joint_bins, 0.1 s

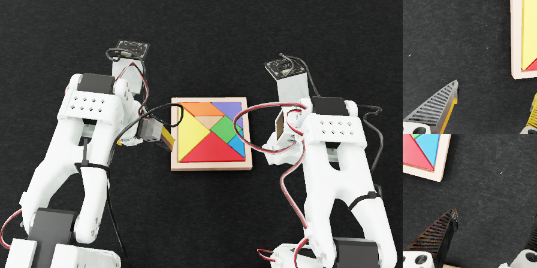R joints 3 -17 27 75 -66, 172 -136 70, 9 1 -100, 30 -95 2, 59. L joints 2 -4 11 78 -90, 194 79 70, 9 0 -100, -18 -98 -1, 58. Camera -17 5 540, 43 -4 -90, -2 -100 3

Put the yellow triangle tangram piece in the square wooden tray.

done
